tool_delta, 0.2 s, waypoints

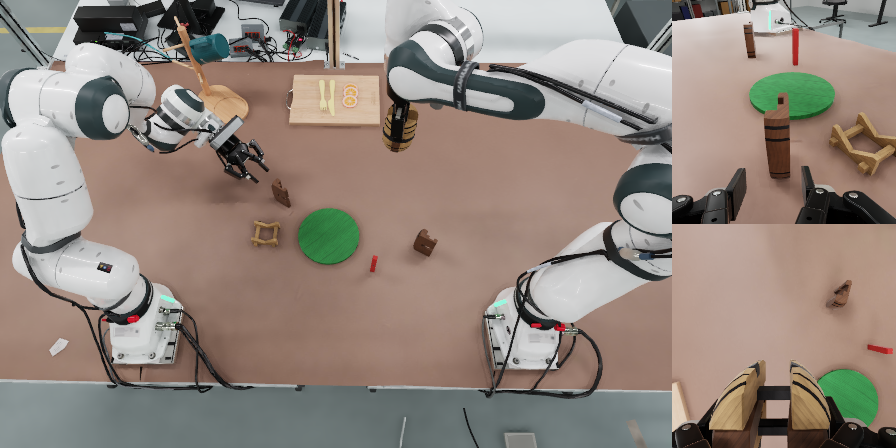R 150 755 638, 8 100 -2, -25 0 -97, 83. L -248 1039 691, 72 50 -49, -57 0 -82, 50. Camera 1123, -1 90 44, 100 1 0

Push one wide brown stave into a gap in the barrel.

R500500500500500500461 L502502499500500500501
